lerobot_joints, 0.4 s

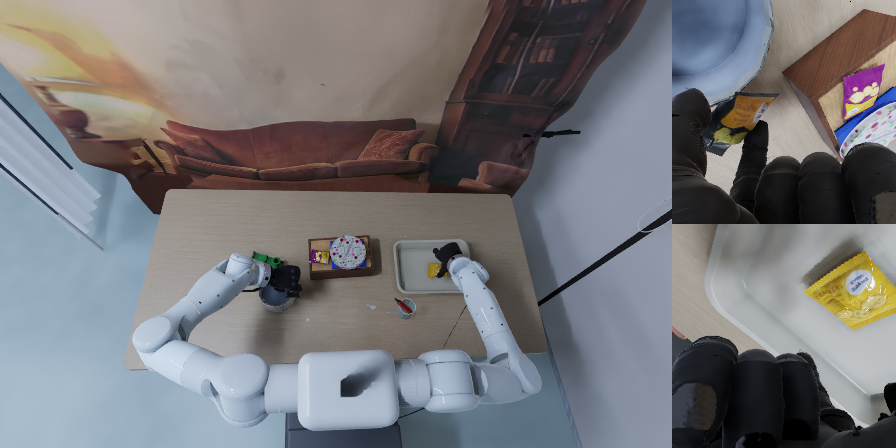R joints -89 -36 79 -92 -68 -16 25, 466 -425 76, -6 10 -99, -99 8 7, 80, tips -26 -100 197, -19 -201 203, -6 -136 119, 4 -134 105, 26 -135 103. L joints 32 -27 -7 -95 95 -37 33, 389 175 105, -9 5 -99, 13 -99 -6, 41, tips 8 125 196, 16 178 192, -2 143 106, 14 142 90, 39 133 86. Camera -103 27 1410, 50 -2 -87, -4 -100 0
{"right_j1.pos": -88.8, "right_j2.pos": -35.9, "right_j3.pos": 78.8, "right_j4.pos": -91.7, "right_j5.pos": -68.4, "right_j6.pos": -16.3, "right_j7.pos": 25.4, "right_grip.pos": 89, "right_thumb_x.pos": -25.6, "right_thumb_y.pos": -100.2, "right_thumb_z.pos": 197.2, "right_index_x.pos": -18.5, "right_index_y.pos": -201.4, "right_index_z.pos": 202.9, "right_middle_x.pos": -5.6, "right_middle_y.pos": -135.5, "right_middle_z.pos": 118.7, "right_ring_x.pos": 4.1, "right_ring_y.pos": -134.5, "right_ring_z.pos": 104.9, "right_little_x.pos": 25.6, "right_little_y.pos": -135.2, "right_little_z.pos": 102.7, "left_j1.pos": 32.4, "left_j2.pos": -26.5, "left_j3.pos": -7.2, "left_j4.pos": -95.1, "left_j5.pos": 94.6, "left_j6.pos": -37.4, "left_j7.pos": 33.3, "left_grip.pos": 43, "left_thumb_x.pos": 7.7, "left_thumb_y.pos": 125.4, "left_thumb_z.pos": 195.6, "left_index_x.pos": 15.6, "left_index_y.pos": 177.8, "left_index_z.pos": 191.6, "left_middle_x.pos": -1.5, "left_middle_y.pos": 142.6, "left_middle_z.pos": 105.9, "left_ring_x.pos": 14.1, "left_ring_y.pos": 142.4, "left_ring_z.pos": 90.0, "left_little_x.pos": 39.4, "left_little_y.pos": 133.2, "left_little_z.pos": 85.9}

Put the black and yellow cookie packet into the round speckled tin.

{"right_j1.pos": -88.8, "right_j2.pos": -35.9, "right_j3.pos": 78.8, "right_j4.pos": -91.7, "right_j5.pos": -68.4, "right_j6.pos": -16.3, "right_j7.pos": 25.4, "right_grip.pos": 89, "right_thumb_x.pos": -25.6, "right_thumb_y.pos": -100.1, "right_thumb_z.pos": 197.2, "right_index_x.pos": -18.6, "right_index_y.pos": -201.4, "right_index_z.pos": 202.9, "right_middle_x.pos": -5.6, "right_middle_y.pos": -135.5, "right_middle_z.pos": 118.7, "right_ring_x.pos": 4.1, "right_ring_y.pos": -134.5, "right_ring_z.pos": 104.9, "right_little_x.pos": 25.6, "right_little_y.pos": -135.2, "right_little_z.pos": 102.7, "left_j1.pos": 35.4, "left_j2.pos": -24.3, "left_j3.pos": -7.0, "left_j4.pos": -89.1, "left_j5.pos": 93.1, "left_j6.pos": -32.2, "left_j7.pos": 34.8, "left_grip.pos": 29, "left_thumb_x.pos": 6.9, "left_thumb_y.pos": 126.3, "left_thumb_z.pos": 195.6, "left_index_x.pos": 15.6, "left_index_y.pos": 177.8, "left_index_z.pos": 191.6, "left_middle_x.pos": -1.6, "left_middle_y.pos": 142.6, "left_middle_z.pos": 105.8, "left_ring_x.pos": 14.1, "left_ring_y.pos": 142.4, "left_ring_z.pos": 90.0, "left_little_x.pos": 39.4, "left_little_y.pos": 133.2, "left_little_z.pos": 85.9}
